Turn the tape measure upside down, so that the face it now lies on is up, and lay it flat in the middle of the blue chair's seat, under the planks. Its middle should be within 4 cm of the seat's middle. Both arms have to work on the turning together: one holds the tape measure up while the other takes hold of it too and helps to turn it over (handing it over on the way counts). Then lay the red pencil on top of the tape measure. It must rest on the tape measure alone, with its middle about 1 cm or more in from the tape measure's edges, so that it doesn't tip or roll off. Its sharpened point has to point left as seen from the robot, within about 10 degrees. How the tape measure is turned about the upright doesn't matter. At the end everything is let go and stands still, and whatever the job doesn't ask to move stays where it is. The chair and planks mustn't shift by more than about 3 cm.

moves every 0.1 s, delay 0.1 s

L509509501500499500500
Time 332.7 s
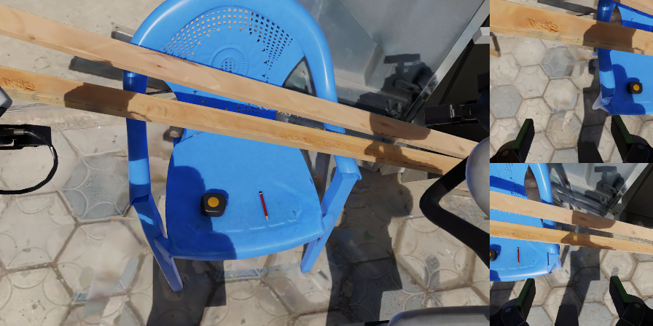C562 R597643351495587549599499511091e598602199 L419644334495587549600501509091e450601186

L519518502500498500500
L529527503500496500500
L536531504501495499500
L540532505501494498500
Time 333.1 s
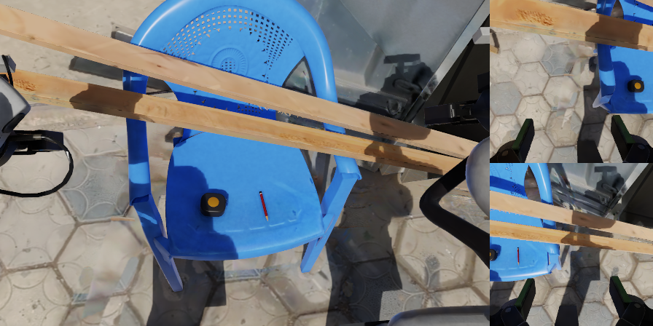C562 R597643351495587549599499511091e598602199 L423650334493588546599503511091e451601187

L533524504502496498500
L533523504502496498500
L535525504502495497500
L540529504502495497500
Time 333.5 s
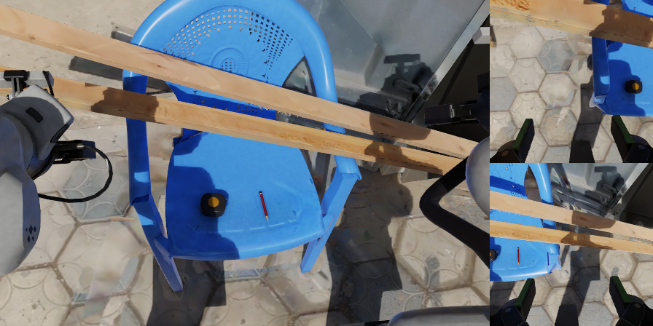C562 R597643351495587549599499511091e598602199 L431659335491589545599503515091e452601187

L533524504502496497500
L533525505502496498500
L535527505502495497500
L539531506501495497500
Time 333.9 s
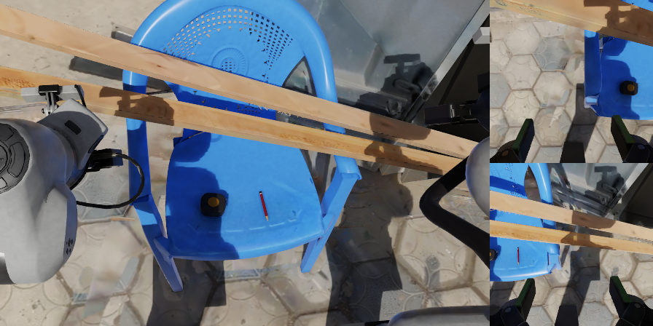C562 R597643351495587549599499511091e598602199 L440667335489589545598503518091e452600188

L533525505501496497500
L534526505501496497500
L536527505501495497500
L540532505501495497500
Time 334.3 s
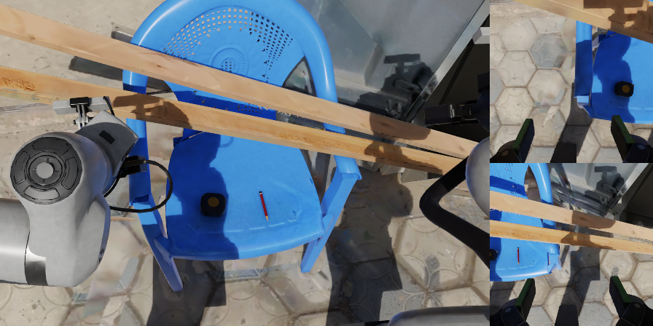C562 R597643351495587549599499511091e598602199 L448675336488589544597502522091e452597191

L534526504501496497500
L534528504500496497500
L536529504500495497500
L540533504500495497500
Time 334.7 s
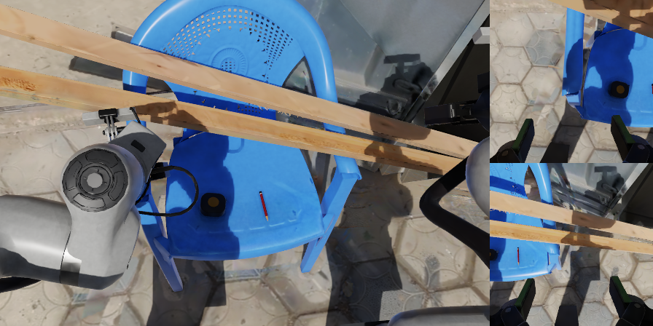C562 R597643351495587549599499511091e598602199 L456683337486589544597503526091e453592196

L534527503500496497500
L535527504500496497500
L536528505500495496500
L539530506500494497500
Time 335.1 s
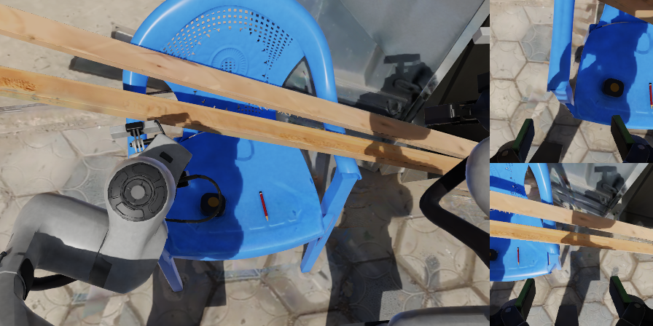C562 R597643351495587549599499511091e598602199 L465692336485589543596503529091e456587204

L532524506500495497500e522488533
L533526506500495497500
L534528506500494496500
L537531505500494496500
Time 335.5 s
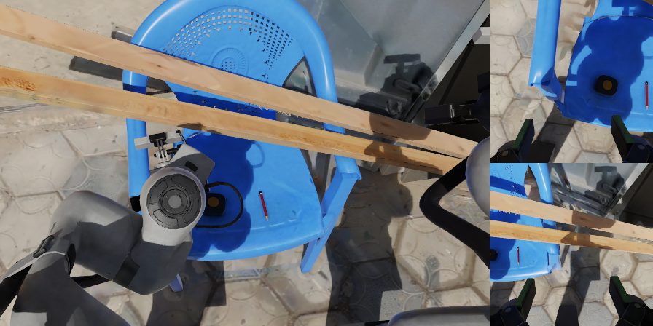C562 R597643351495587549599499511091e598602199 L474700336483589542595503532091e461584213

L532525505500495496500
L533526504500495497500
L534528504500494497500
L537532504500494498500
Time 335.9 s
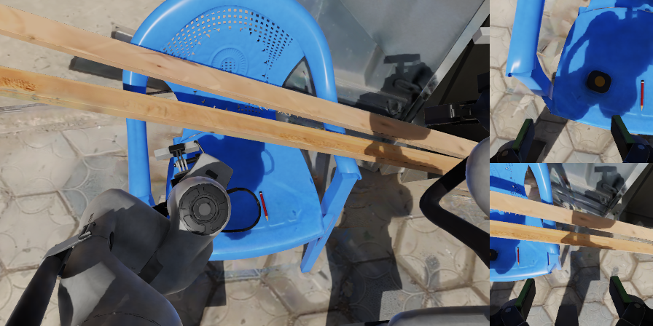C562 R597643351495587549599499511091e598602199 L482709336482590540593502537091e468583222

L531524504500496498500
L531526504500497497500
L532528504500497497500
L535533503500497497500
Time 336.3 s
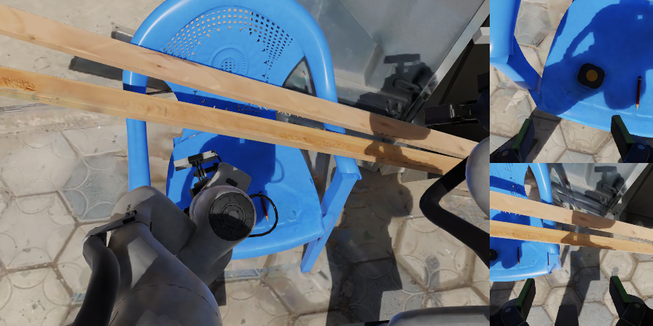C562 R597643351495587549599499511091e598602199 L490718335481590539592502540091e476584230

L529525504501497498500
L523529506501502498500
L517534507500508498500
L513537507500510498500
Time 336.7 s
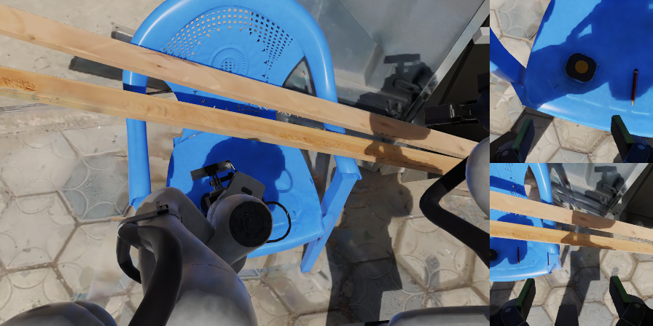C562 R597643351495587549599499511091e598602199 L497728335482591538592501539091e483586239

L503537509499515498500
L495535511499521499500
L494525511500517500500
L489523510500517500500
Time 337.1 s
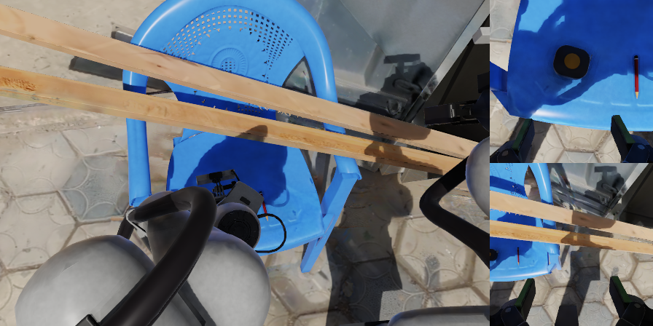C562 R597643351495587549599499511091e598602199 L498739336490592538597500526091e488589253

L491522507500518500500
L492523505500518500500
L493519505500514500500
L494517505501512500500
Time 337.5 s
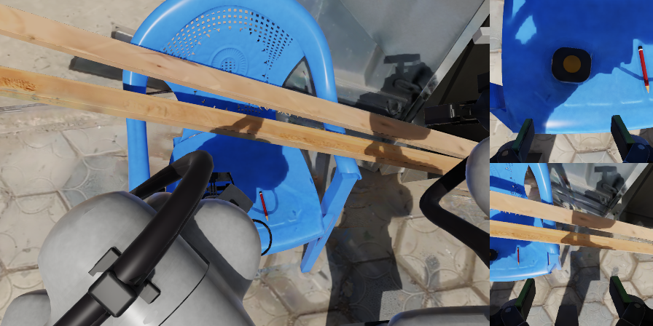C562 R597643351495587549599499511091e598602199 L494744337496593538599500511091e490592264

L496516504501511500500
L498515503501511500500
L498515504500510500500
L498513504500509500500
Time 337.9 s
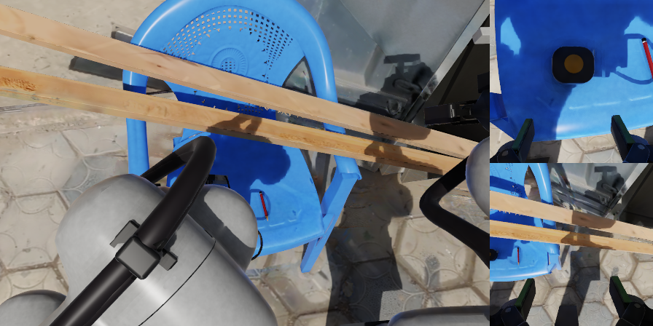C562 R597643351495587549599499511091e598602199 L492748338500593537600500502091e491596269

L499512506501508500500
L500512507501509500500
L501511506501508500500
L502510505501506500500
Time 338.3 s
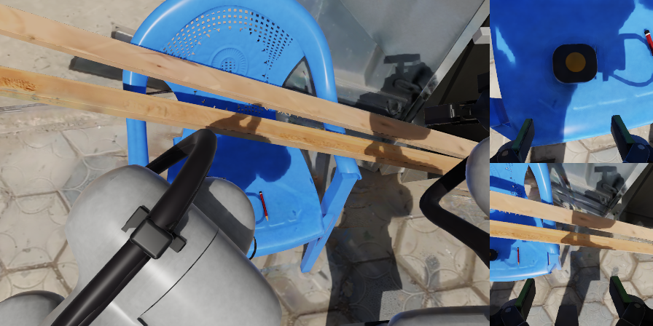C562 R597643351495587549599499511091e598602199 L490750338502593537600500495091e492598273

L503508505501505500500
L504506505501504500500
L505505505501503499500
L504504505501503499500
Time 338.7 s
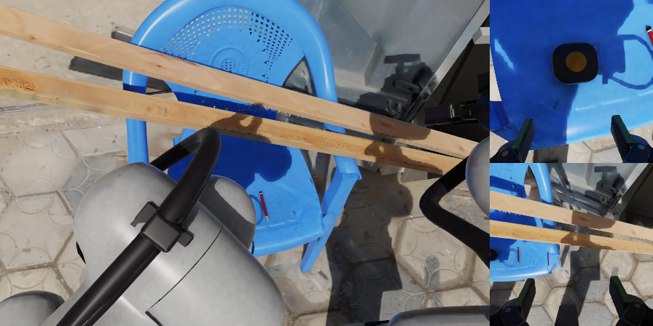C562 R597643351495587549599499511091e598602199 L490751338502593537600500493091e493599274

L504504504501503499500
L502504504
L502504503
L501502502
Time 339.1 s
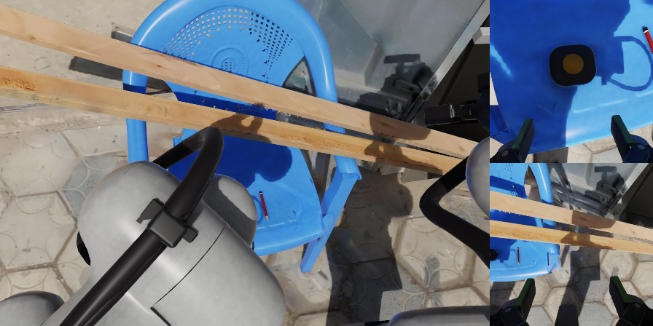C562 R597643351495587549599499511091e598602199 L491752339504593537600500491091e494600275

hold
hold
hold
hold
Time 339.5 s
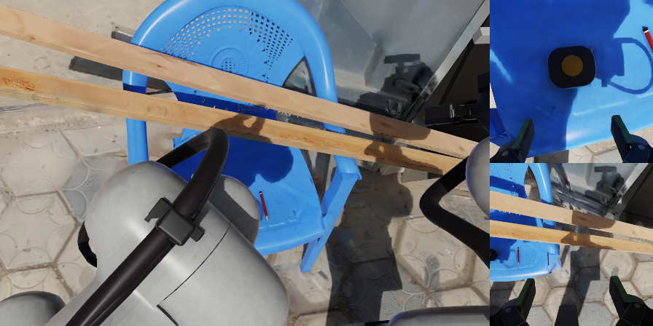C562 R597643351495587549599499511091e598602199 L491752339504593537600500490091e495602276

L503505509500497500500
L506512519500495500500
L506520531500495500500
L504527538499494501500
L501526534499495501500
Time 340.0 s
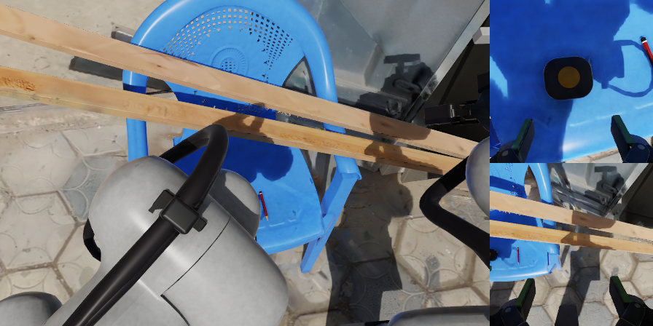C562 R597643351495587549599499511091e598602199 L493754344505592538600499491091e495604279

L501524530499496501500
L501522526499496501500
L502517520499497501500
L502513515499497501500
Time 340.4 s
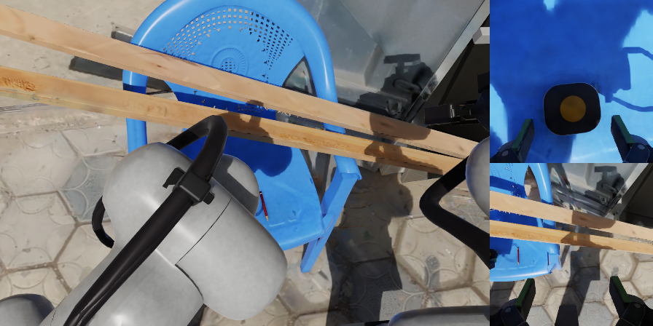C562 R597643351495587549599499511091e598602199 L493760353504592538600499493091e495610287

L501508509499497501460
L501505505499497501460
L501502502499496501460
L501501501499496501460
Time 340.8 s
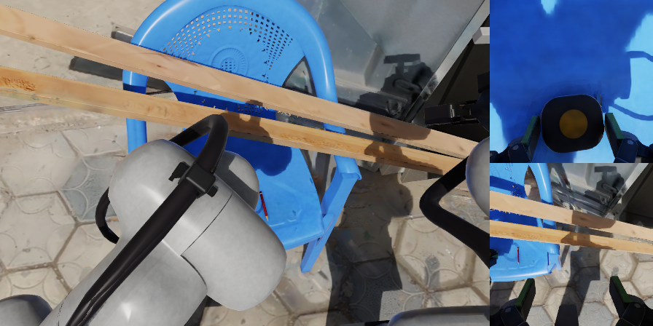C562 R597643351495587549599499511091e598602199 L493763356504592538600499492074e496613289

L500501501499496501460
L500501501499497501460
L500496497499497502460
L500491493499497502490
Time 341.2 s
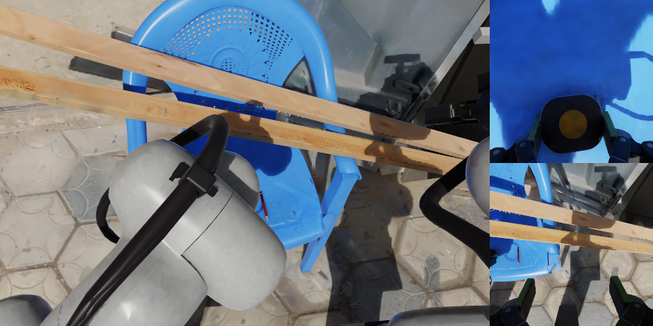C562 R597643351495587549599499511091e598602199 L493763356504592538600498493070e496613289

L500480484499496502490
L501469475499494501490
L506457470500488501490
L510448468501481501490
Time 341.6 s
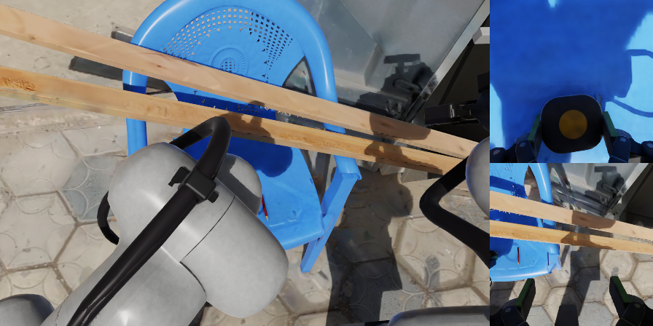C562 R597643351495587549599499511091e598602199 L494761353502593538600500495070e496610286

L509453472501481500490
L512453469501478500490
L510455468501475499490
L505464474500480499490
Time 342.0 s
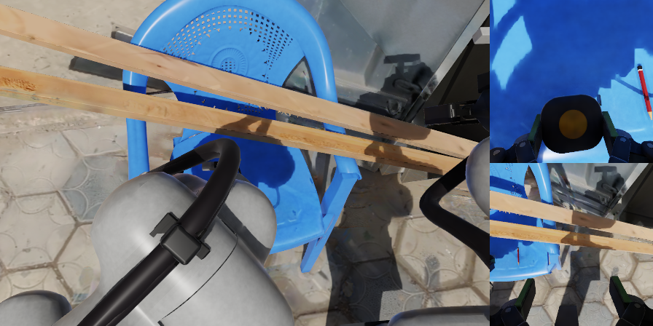C562 R597643351495587549599499511091e598602199 L498749348494591540599501512070e496600270

L508464471500479498490
L508463470499476498490
L504470475499479498490
L510468474497479496490
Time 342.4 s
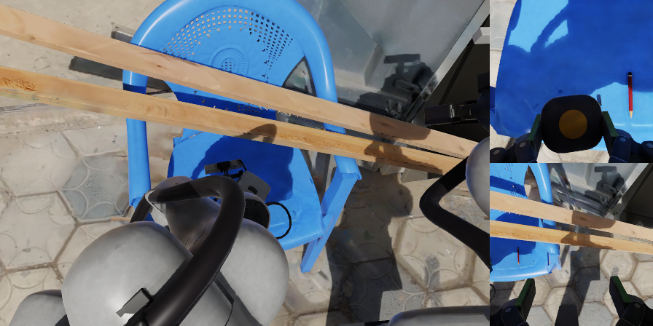C562 R597643351495587549599499511091e598602199 L502739344486590541595501530070e493594255

L511466475495477493490
L507472480495481494490
L512471484491481489490
L515470488488481486490
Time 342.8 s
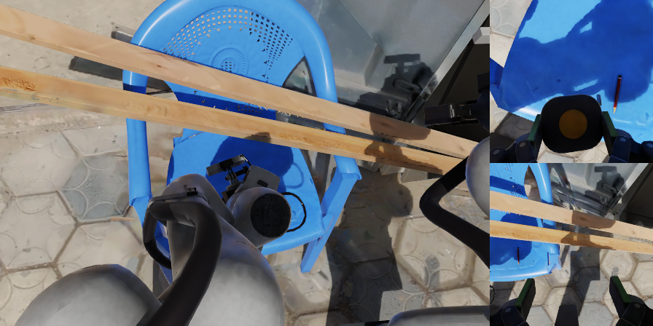C562 R597643351495587549599499511091e598602199 L506729341483591538589497546070e487588246

L517467492485480482490
L521466493483481479490
R495500501499501504500 L523468492482482477490
R491500501498501509500 L525470490480483476490
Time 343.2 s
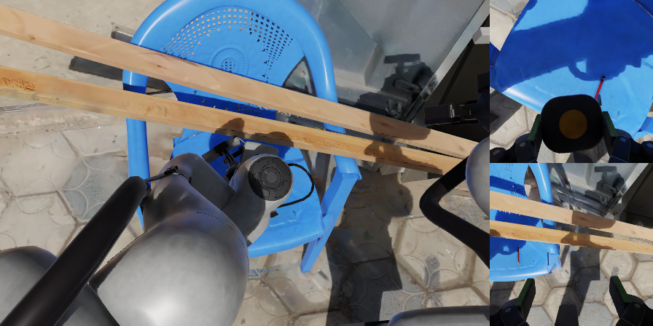C562 R597643351495587549599499511091e598602199 L510718344491595529578488561070e475582248

R483500502495502516500 L526472488480484476490
R477499504494502523500 L528474487479485476490
R472497504492503526500 L528475488480487477490
R471496504491503528500 L528474491481488479490
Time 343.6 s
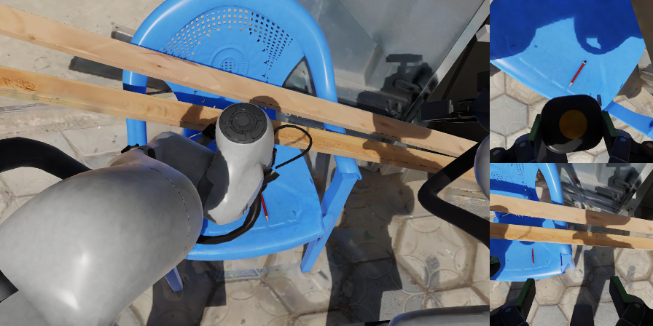C562 R593644351484587547599514509091e601601201 L517707346511598516562481576070e461577254

R470496504490503528500 L527471494482488479490
R471496504490503528500 L526469495483488479490
R471495504490503528500 L524468496483488479490
R471495503490503528500 L522468497484489479490
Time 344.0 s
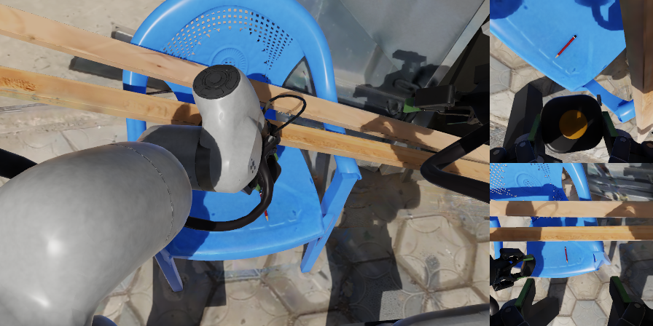C562 R585644353461582542591541503091e607598205 L524697349530595505545481587070e459576254

R471494503490503528500 L521466498484489478490
R471494503491502528500 L520465498485489478490
R471494504491503528500 L519464498485489478490
R471494504491503528500 L519464499485488478490
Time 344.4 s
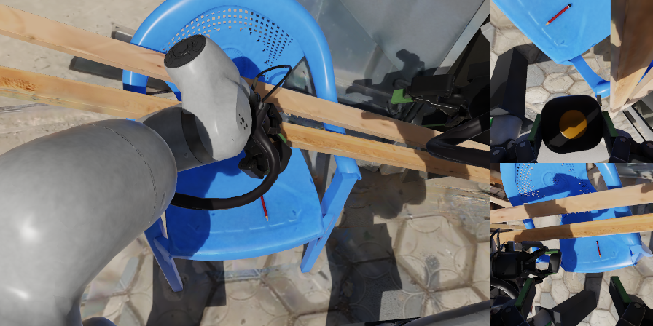C562 R576644354441572537576564496091e614596210 L529687352549587499528485595070e457576255

R472495505491503527500 L518463499485488478490
R472496505492504527500 L517462500485488477490
R473497506492505527500 L516461500485488477490
R473498506492505528500 L516461501485487477490
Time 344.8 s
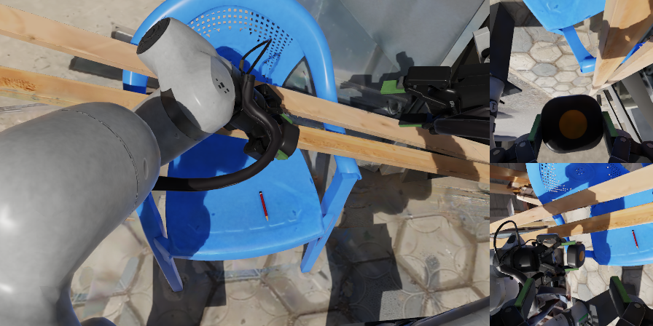C562 R568642355424556533556582488091e621595214 L532675356566575497512492599070e456576255

R473498505492504528500 L516460501485487478490
R474498505493504527500 L516460501484486478490
R477499505494504524500 L516459502484486477490
R481499505496504520500 L515461502485487478490
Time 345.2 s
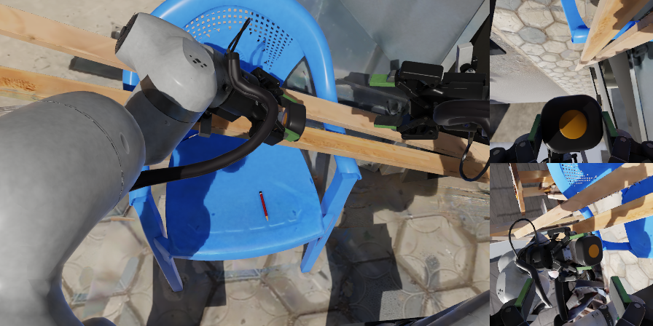C562 R560642356413536532531593478091e628595219 L535664360580560500498503600070e455576255

R487499503498503514500e513502509 L512470498488491483490
R492499503499502510500e507501506 L510474497489492485490
R496499502499502507500 L510476497490493486490
R497499503500502506500 L509478497490493486490
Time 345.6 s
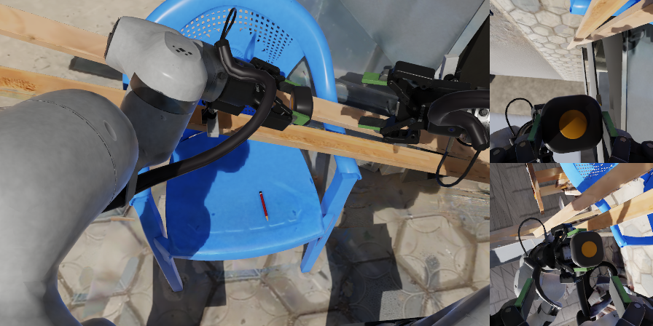C562 R556642357409525533517595474091e632596222 L538655363588547504488513598070e455575254

R497499502500501505500 L508480496491494488490
R497499502500501505500 L507484495492495490490
R498500502501501503500 L506487494493496491490
R499500501 L506487493493497491490
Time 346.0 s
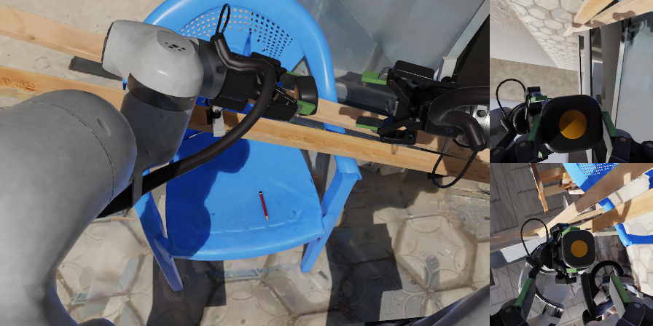C562 R555641357408522533513595473091e633595222 L539650365591540508484519597070e455575253

L506488493493497491490
Re498498500 L506488494493496491490
Re497498500 L505489494494497491490
L504492492495498492490
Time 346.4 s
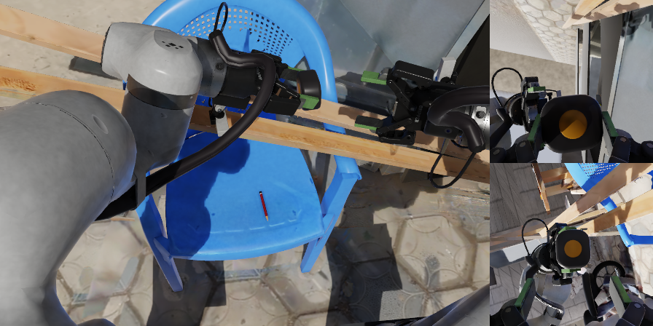C562 R555641357408521534512596474091e633595223 L540647366593536510481523596070e455575253

L503495491495499494490
L503497491495499495490
L503497490496499495490
L503497490496499495490
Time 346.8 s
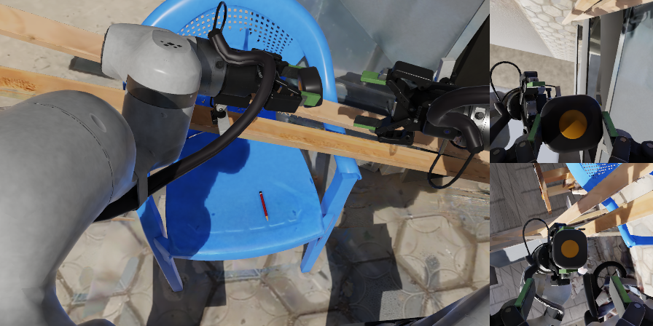C562 R554641358408520534511596474091e633595223 L540646366594534510481525595070e455575253

L502499491497500497490
L500501493
L499501496
hold
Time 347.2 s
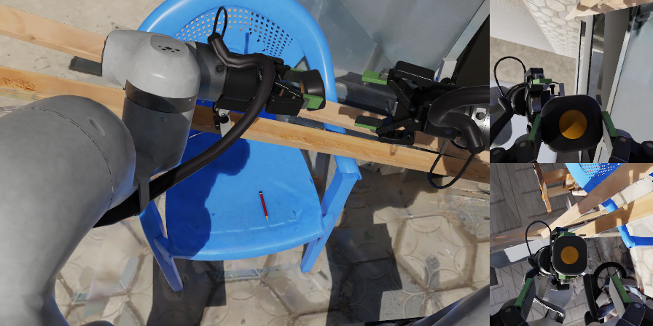C562 R555641358408520534511596474091e632595223 L541645364595531509482528594070e455575252

hold
hold
hold
hold
